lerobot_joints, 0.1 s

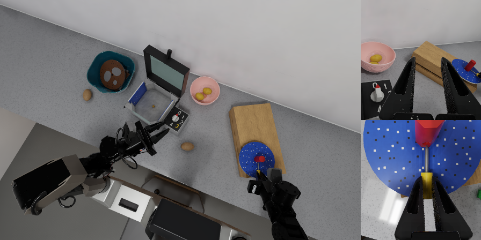R joints 12 79 -31 -6 -1 -6, 293 -271 138, 60 18 -78, 30 -95 1, 13. L joints -32 83 -14 -77 -9 -21, 300 139 289, 79 -61 5, -58 -73 35, 31. Camera 204 38 907, 22 9 -97, 38 -92 0
{"right_j1.pos": 11.8, "right_j2.pos": 79.2, "right_j3.pos": -31.0, "right_j4.pos": -5.5, "right_j5.pos": -0.5, "right_j6.pos": -5.6, "right_grip.pos": 13, "left_j1.pos": -31.9, "left_j2.pos": 82.7, "left_j3.pos": -14.2, "left_j4.pos": -77.3, "left_j5.pos": -9.0, "left_j6.pos": -20.7, "left_grip.pos": 31}

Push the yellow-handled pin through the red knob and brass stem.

{"right_j1.pos": 11.9, "right_j2.pos": 81.0, "right_j3.pos": -32.5, "right_j4.pos": -6.5, "right_j5.pos": -0.6, "right_j6.pos": -5.5, "right_grip.pos": 6, "left_j1.pos": -31.9, "left_j2.pos": 82.7, "left_j3.pos": -14.2, "left_j4.pos": -77.3, "left_j5.pos": -9.0, "left_j6.pos": -20.7, "left_grip.pos": 32}
